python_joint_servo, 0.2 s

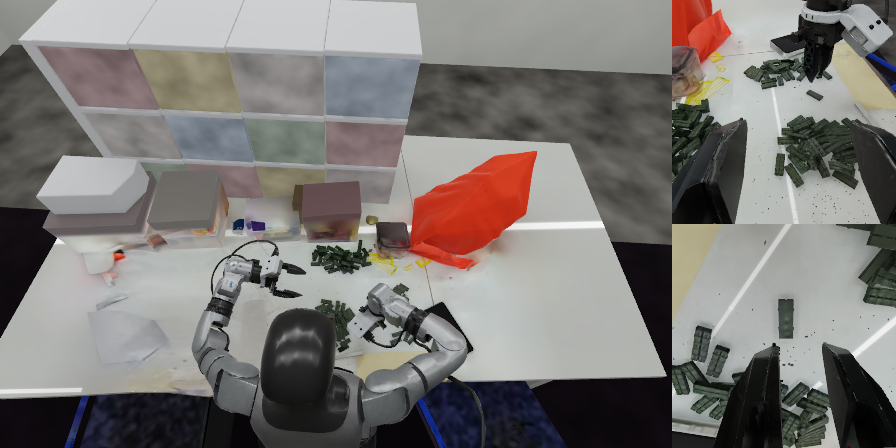R joints -60 -61 64 -15 -16 8 75, 246 -139 59, 1 2 -100, 68 73 3, 23. L joints -44 47 -19 18 -32 6 -81, 296 68 163, -3 -96 -26, -100 3 -2, 59. Camera -110 -48 1073, 55 3 -83, 7 -100 1
right.servo_j([-1.040, -1.061, 1.120, -0.264, -0.274, 0.145, 1.301])
right.gripper.move(0.023)
left.servo_j([-0.765, 0.822, -0.328, 0.315, -0.564, 0.113, -1.411])
left.gripper.move(0.059)

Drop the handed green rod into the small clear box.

right.servo_j([-1.038, -1.061, 1.125, -0.258, -0.269, 0.145, 1.303])
right.gripper.move(0.024)
left.gripper.move(0.058)
